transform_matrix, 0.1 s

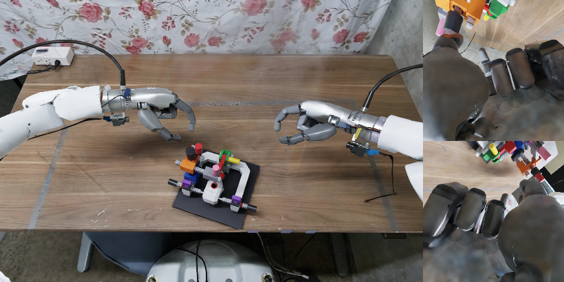R 454 -173 248, -19 74 -64, -98 -12 15, 26, tips -51 -136 238, -49 -170 238, -18 -133 140, 0 -134 138, 15 -145 126. L 482 67 214, -45 -53 -72, 75 -66 1, 31, tips -62 144 219, -63 185 220, -27 150 121, -12 153 121, 8 162 108. Camera 32 1 866, 55 -1 -84, -1 -100 0
right matrix: -0.035 -0.981 -0.192 0.454 -0.659 -0.121 0.742 -0.173 -0.751 0.153 -0.642 0.248; gripper: 0.026; thumb: -0.051 -0.136 0.238; index: -0.049 -0.170 0.238; middle: -0.018 -0.133 0.140; ring: 0.000 -0.134 0.138; little: 0.015 -0.145 0.126
left matrix: 0.484 0.748 -0.454 0.482 0.533 -0.664 -0.525 0.067 -0.694 0.012 -0.720 0.214; gripper: 0.031; thumb: -0.062 0.144 0.219; index: -0.063 0.185 0.220; middle: -0.027 0.150 0.121; ring: -0.012 0.153 0.121; little: 0.008 0.162 0.108

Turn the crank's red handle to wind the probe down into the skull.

right matrix: -0.031 -0.975 -0.221 0.469 -0.674 -0.143 0.725 -0.207 -0.738 0.171 -0.653 0.254; gripper: 0.028; thumb: -0.050 -0.136 0.238
left matrix: 0.517 0.713 -0.474 0.451 0.519 -0.701 -0.489 0.061 -0.681 0.007 -0.732 0.228; gripper: 0.032
